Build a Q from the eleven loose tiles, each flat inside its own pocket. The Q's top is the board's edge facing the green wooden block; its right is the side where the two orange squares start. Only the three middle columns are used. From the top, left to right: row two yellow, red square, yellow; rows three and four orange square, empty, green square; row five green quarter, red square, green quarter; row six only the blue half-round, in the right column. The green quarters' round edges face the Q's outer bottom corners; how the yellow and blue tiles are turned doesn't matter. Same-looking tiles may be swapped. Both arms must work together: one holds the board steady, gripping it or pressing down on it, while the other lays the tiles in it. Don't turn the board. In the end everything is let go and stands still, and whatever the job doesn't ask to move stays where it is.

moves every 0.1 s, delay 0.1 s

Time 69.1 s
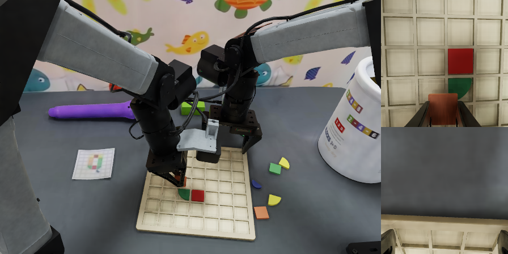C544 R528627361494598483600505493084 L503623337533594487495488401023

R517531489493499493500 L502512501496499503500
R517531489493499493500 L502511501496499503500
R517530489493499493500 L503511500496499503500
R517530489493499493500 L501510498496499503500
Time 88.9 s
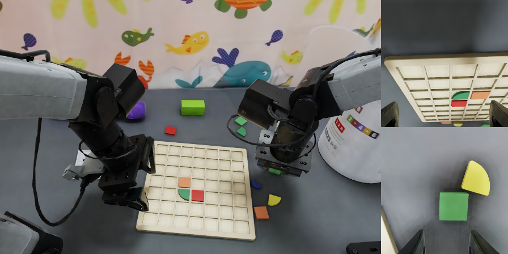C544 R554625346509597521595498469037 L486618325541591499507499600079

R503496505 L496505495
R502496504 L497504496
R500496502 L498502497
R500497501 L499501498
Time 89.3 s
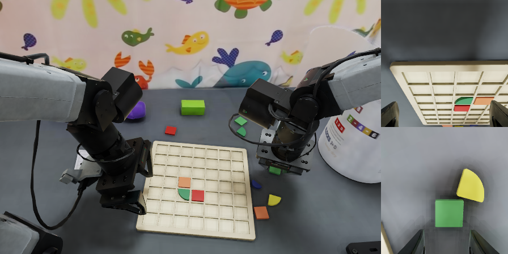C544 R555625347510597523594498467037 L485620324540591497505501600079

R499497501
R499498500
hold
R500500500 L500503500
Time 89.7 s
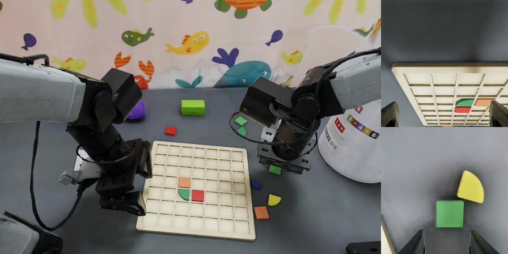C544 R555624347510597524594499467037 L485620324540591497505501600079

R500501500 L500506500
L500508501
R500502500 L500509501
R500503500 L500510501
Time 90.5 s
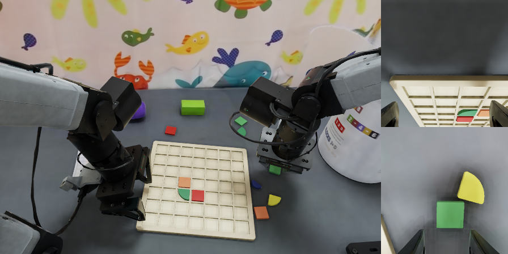C544 R555624347509597524595499468037 L485623323540591497505501600079

R501503499
R501502499
hold
hold
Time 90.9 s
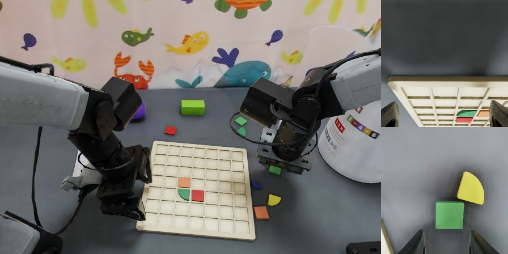C544 R555625347509597524595499468037 L485624323540591497505501600079

hold
hold
hold
R501507501 L500503500
R502514502 L501507499
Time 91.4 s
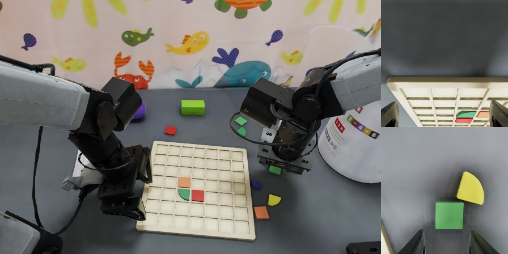C544 R555625348509597525595500467037 L485624324541591497505501600079

R504515501 L500509498
R505513499 L499509497
R503507499 L496510495
R501505499 L494510493
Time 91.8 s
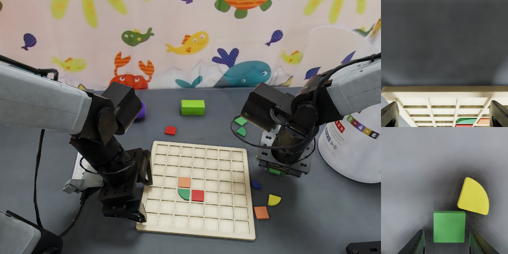C544 R556628348509597525594500467037 L485627324541591498505500600079

R501504499 L494508493
R501504499 L493509492
R501503498 L491510491
R500503498 L490512490499501503500
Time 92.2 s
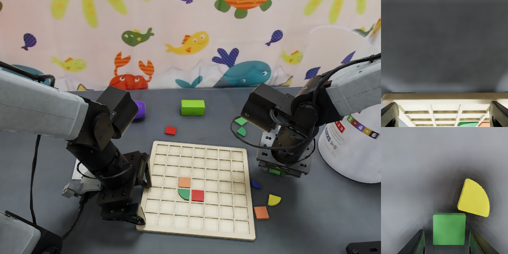C544 R556629348509597525595500467037 L485628323543590499504500600079

R500502499 L489513488498501504500
L487515486498501505500
L486517485498502505500
L486517485498502506500
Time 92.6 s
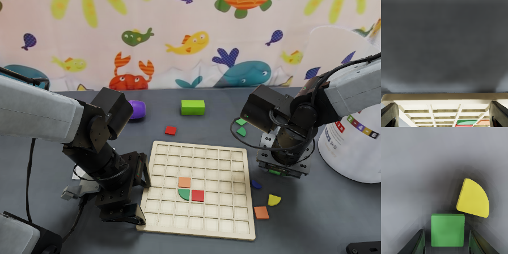C544 R556629348510597524595499467037 L485628323547588500502499600079

L486516486498503507500
L486517486498503509500
L486517486497503509500
L486517486497503509500
L486516486498503509500
L486516487498503509500
L486516487498503509500
R499500499500500500482 L484518485498503509500
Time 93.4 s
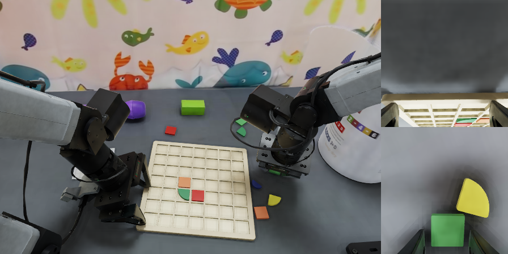C544 R556629348510597524595499467037 L485628323548588501502498600079

R499500499500500500482 L483519484498503509500
R495486503502500503492 L481521482497503509500
R490473507504500505500 L480522482497503509500
R488471508505500506500 L481522483498503510500
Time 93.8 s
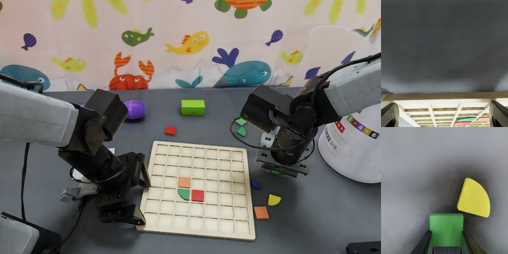C544 R556629348510597523595498468024 L485627323550587501502497600079

R482470509504493506500 L482520484498503511500
R482474504501485504506 L481520485498503512500
R482477499499479501500 L481520485498503512500
R480478496498476501500 L481520485498503512500
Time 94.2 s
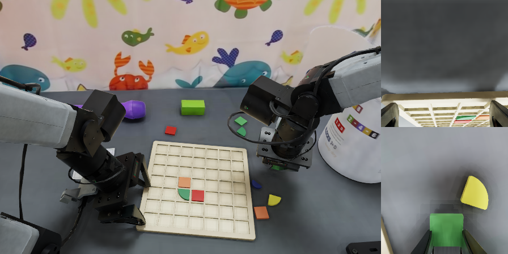C544 R555624348509597521597496477024 L485627323551586502502497600079

R478478494498474501500 L481520485498503512500
R477479492498473502500 L481520485498503512500
R477481490497473502500 L481520485498503512500
R477481489497473501500 L481520485498503512500
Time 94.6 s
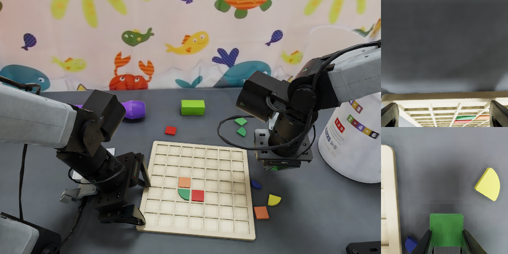C544 R551622344507598516600493502024 L485627323551586502502497600079

R476482488497473502500 L481520485498503512500
R476484487497472502500 L481520485498503512500
R477487486496472502500 L481520485498503512500
R477488485496472502500 L481520485498503512500
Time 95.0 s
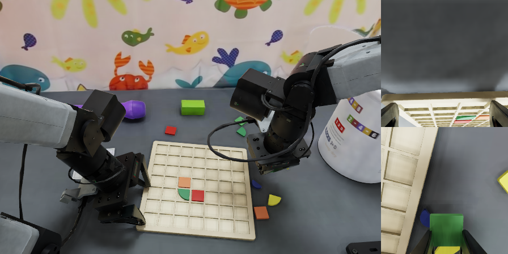C544 R548619341505599512597492525024 L485627323551586502502497600079

R477490485496472502500 L481520485498503512500
R477490484496472502500 L481520485498503512500
R478491485496473502500 L481520485498503512500
R478491485496473503500 L481520485498503512500
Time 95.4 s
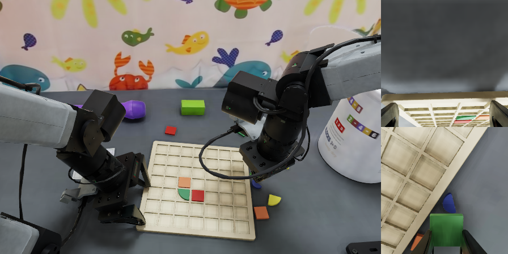C544 R543618335503600506585494553024 L485627323551586502502497600079

R478492486496472504500 L481520485498503512500
R478492486496472504500 L481520485498503512500
R478493487496472504500 L481520485498503512500
R479494487496472504500 L481520485498503512500
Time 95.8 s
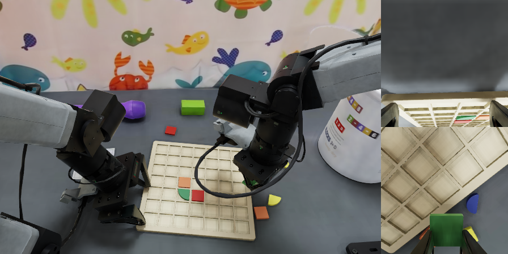C544 R539618332502600502568498573024 L485627323551586502502497600079

R479495489496472505500 L481520485498503512500
R480495490496471505500 L481520485498503512500
R480496492495471506500 L481520485498503512500
R480497493495471506500 L481520485498503512500
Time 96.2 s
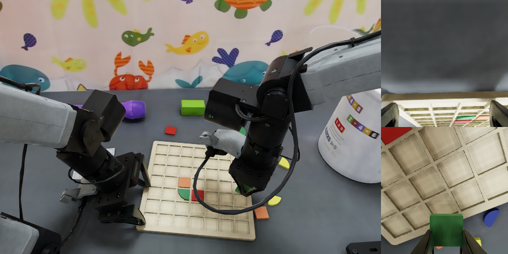C544 R535620330501600496546503588024 L485627323551586502502497600079

R481498495496471507500 L481520485498503512500
R482498498496471507500 L481520485498503512500
R481499503497476507500 L481520485498503512500
R480499507498481507500 L481520485498503512500
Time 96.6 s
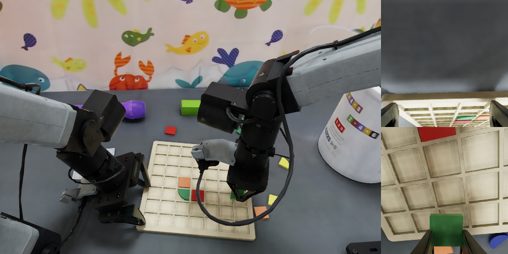C544 R532622329501600490521509597024 L485627323551586502502497600079

R482499509498486507500 L481520485498503512500
R483497510499491507500 L481520485498503512500
R483496509500495506500 L481520485498503512500
R483495509501497505500 L481520485498503512500
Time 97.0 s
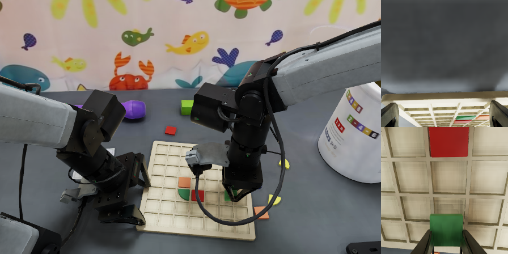C544 R530624330500599488510512599024 L485627323551586502502497600079

R484496509501499505500 L481520485498503512500
R485496510501499505500 L481520485498503512500
R487495509501500505500 L481520485498503512500
R488494507501500505500 L481520485498503512500
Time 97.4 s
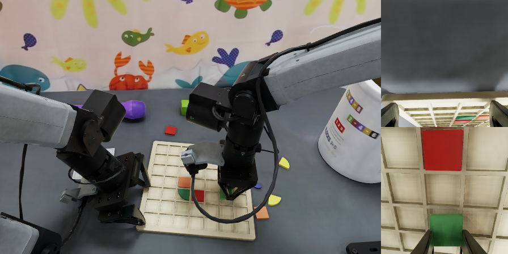C544 R528625332500599488508512599024 L485627323551586502502497600079

R489492505501500504500 L481520485498503512500
R489492505501500504500 L481520485498503512500
R489492505501500504500 L481520485498503512500
R491493504501500504500 L481520485498503512500
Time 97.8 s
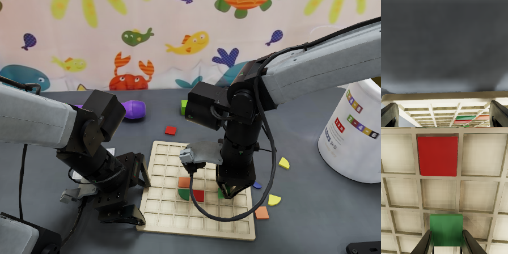C544 R527625333499599488508512599024 L485627323551586502502497600079

R493494503500500503500 L481520485498503512500
R496496502 L481520485498503512500
R496496502 L481520485498503512500
R499498500 L481520485498503512500
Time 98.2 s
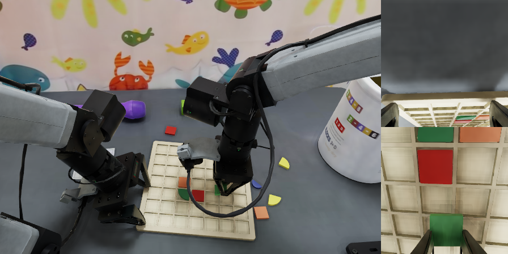C544 R525624333497599488508512599024 L485627323551586502502497600079

L481520485498503512500
L481520485498503512500
L481520485498503512500
R498502503 L480521484498503512500
R497504506500501500500 L480522483498503512500
R496506508 L479523483498503512500
R498507506 L479523483497503512500
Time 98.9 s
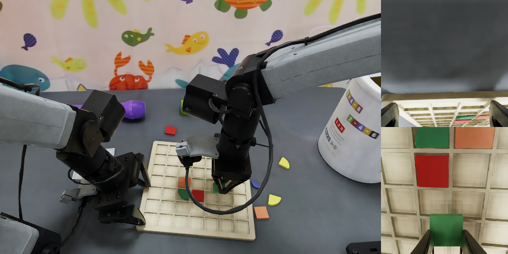C544 R524624335496599488508512599024 L485627323551586502502496600079

R497507505 L478524482497503512500
R495507505 L477525481497503513500
R495506505 L477525481497503513500
R496506504 L477525481497503514500
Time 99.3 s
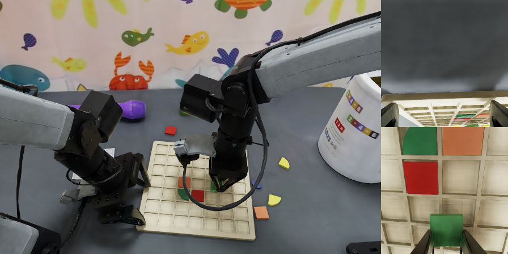C544 R523625336496599488509512599024 L485627323553585502502496600079

R496505504 L477525481497503514500
R497505503 L477525481497503515500
R499505502 L477525481497503515500
R500504501 L477525481497503515500
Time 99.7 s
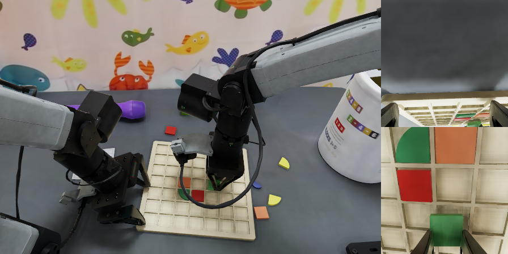C544 R522626337496599488508512599024 L485627323553585502502496600079

R499504501 L477525481497503515500
R499504501 L477525481497503515500
R499504501 L477525481497503515500
R500503500 L477525481497503515500
L477525481497503515500
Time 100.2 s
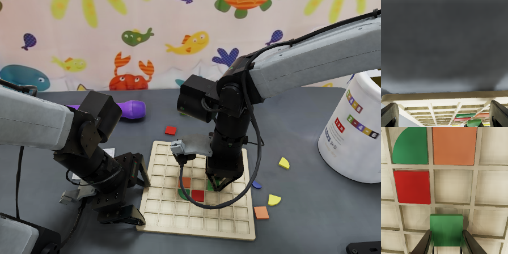C544 R522627337496599488508512599024 L485627323553585502502496600079

L477525481497503515500
L477525481497503515500
R499500503 L477525481497503515500
R497500505 L477526481497503515500
R497500506 L477525481497503515500
R498500504 L477525481497503515500
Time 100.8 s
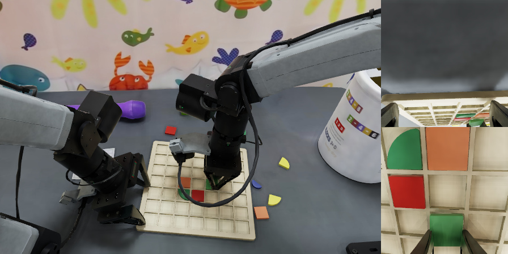C544 R521627338496599488509512599024 L485627323553585502502496600079

R499500503 L477525481497503515500
R499500503 L477525481497503515500
R499500503 L477525481497503515500
R499500503 L477525481497503515500
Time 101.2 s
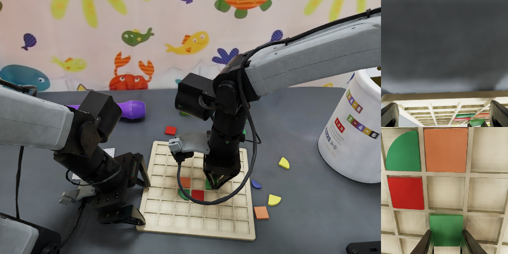C544 R521627339496599487508513599024 L485627323553585502502496600079

R499500503 L477525481497503515500
R499500503 L477525481497503515500
R499500503 L477526481497503515500
R499500503 L477525481497503515500
R499500502 L477525481497503515500
R499500502 L477525481497503515500
R500500502501501500514 L477526481497503515500
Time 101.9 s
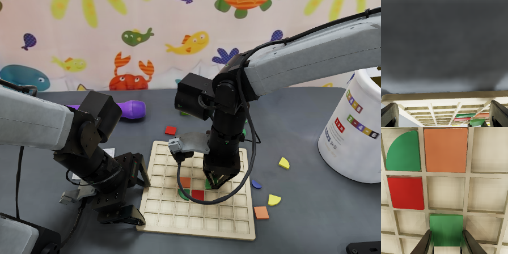C544 R521627339497599487508513599024 L485627323553585502502496600079

R500500502501501500511 L477525481497503515500
R501500501501500500505 L477525481497503515500
R503501497 L477525481497503515500
R503501496 L477525481497503515500
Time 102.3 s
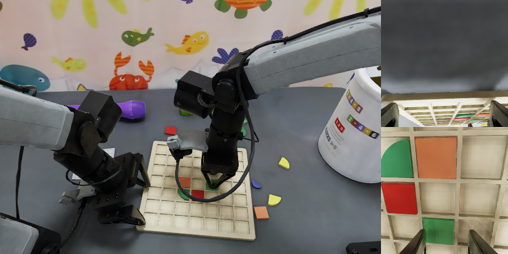C544 R520627340495599488509512599035 L485627323553585502502496600079

R503501496 L477525481497503515500
R501487497500500501500 L477525481497503515500
R499473498502500504500 L477525481497503515500
R510467493503498508500 L477526481497503515500
R519462489505496513500 L477525481497503515500
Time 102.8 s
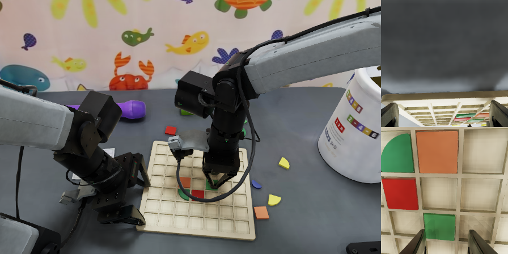C544 R521625340495599489509512599035 L485627323553585502502496600079

R524470486503496512500 L477525481497503515500
R530481484502495510500 L477525481497503515500
R535489481501494509500 L477525481497503515500
R540490476500493510500 L477525481497503515500
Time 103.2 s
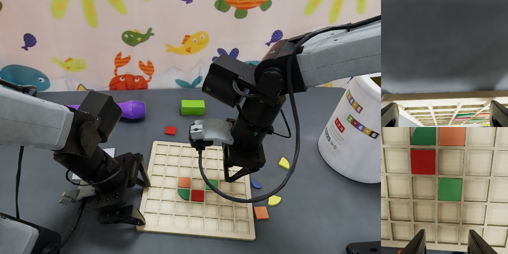C544 R530616336483598494504506600035 L485627323553585502502496600079

R526490483500495509500 L477525481497503515500
R525496481501494510500 L477525481497503515500
R527504479501493511500 L477525481497503515500
R533506476501493510500 L477525481497503515500
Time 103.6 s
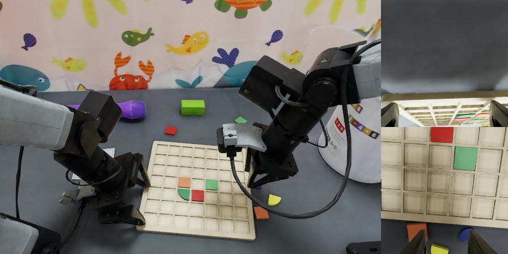C544 R540615332473596497499503600035 L485627323553585502502496600079

R521502482500494508500 L477525481497503515500
R511508485499495507500 L477525481497503515500
R506515488499496506500 L477525481497503515500
R507518487499496504500 L477525481497503515500
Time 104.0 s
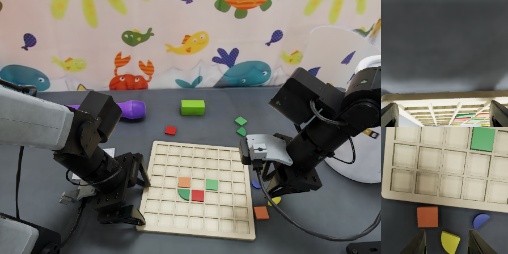C544 R544617329465594499495500600035 L485627323553585502502496600079

R507515487498496504500 L477526481497503515500
R505509489498497503500 L477526481497503515500
R504507490498498502500 L477525481497503515500
R502507491498498502500 L477525481497503515500
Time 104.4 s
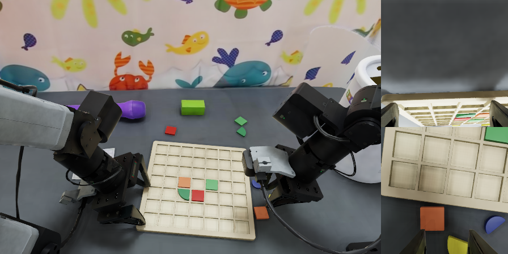C544 R545621327463593498493499600035 L485627323553585502502496600079

R502509490498498502500 L477526481497503515500
R503511490498498501500 L477525481497503515500
R503512489497499500500 L477525481497503515500
R503511489497499500500 L477525481497503515500
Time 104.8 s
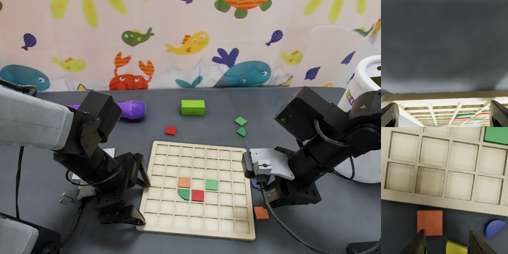C544 R544623328461592500493497600035 L485627323553585502502496600079

R504509489496499499500 L477525481497503515500
R505507489496499499500 L477525481497503515500
R504506490496499499500 L477525481497503515500
R504505490496499499500 L477526481497503515500
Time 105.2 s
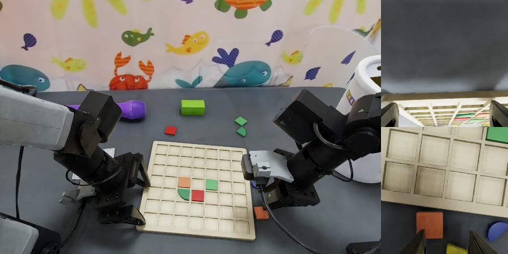C544 R544624328461592500493498600035 L485627323553585502502496600079

R504505490496499499500 L477526481497503515500
R503504491497499499500 L477526481497503515500
R502503493 L477525481497503515500
R501501496 L477526481497503515500
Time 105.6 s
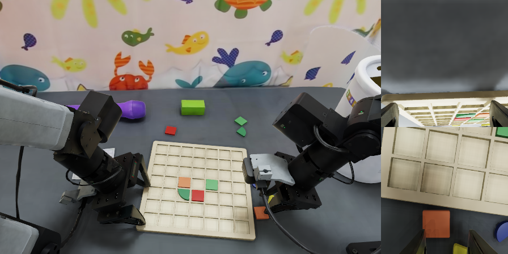C544 R545625326462592497492500600035 L485627323553585502502496600079

R501500498 L477525481497503515500
L477525481497503515500
L477525481497503515500
L477526481497503515500
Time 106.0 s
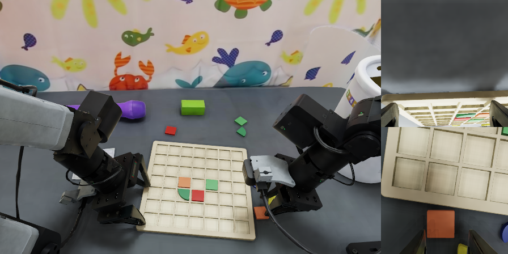C544 R545625325462593496492501600035 L485627323553585502502496600079

L477525481497503515500
R500503499 L477525481497503515500
R500506498 L477525481497503515500
R500508498 L477525481497503515500
R499507499 L477525481497503515500
R499507499 L477526481497503515500
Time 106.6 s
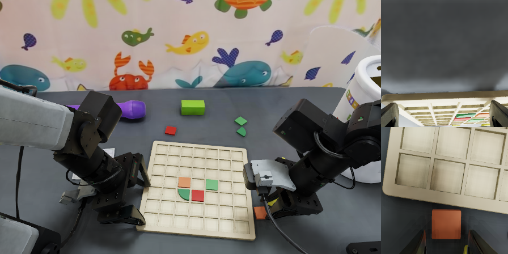C544 R546627324462593496492501600035 L485627323553585502502496600079

R498507500 L477526481497503515500
R499505501 L477526481497503515500
R499504502 L477525481497503515500
R499502503 L477525481497503515500
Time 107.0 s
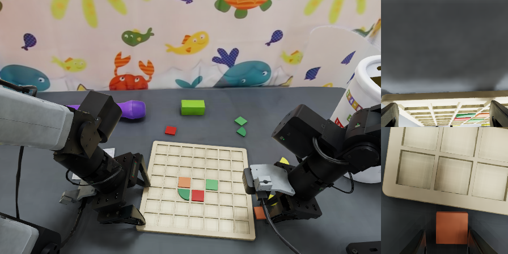C544 R546629323462593495492502600035 L485627323553585502502496600079

R498501503 L477525481497503515500
R499501503 L477526481497503515500
R498501503 L477525481497503515500
R499501503 L477525481497503515500
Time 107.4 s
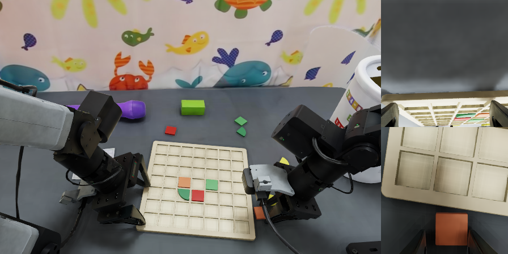C544 R546629323462592496492502600035 L485627323553585502502496600079

R500500502 L477526481497503515500
L477525481497503515500
L477525481497503515500
L477525481497503515500
R500500501501500500484 L477525481497503515500
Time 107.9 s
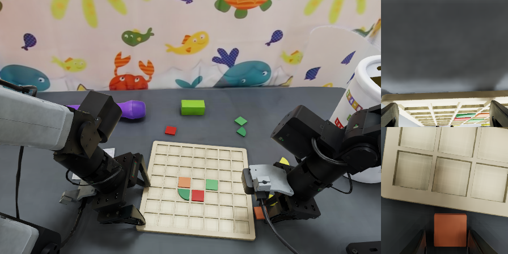C544 R546629323462593496492501600035 L485627323553585502502496600079

R500500501501500501484 L477526481497503515500
R500499501500500501493 L477525481497503515500
R500500500 L477525481497503515500
L477525481497503515500
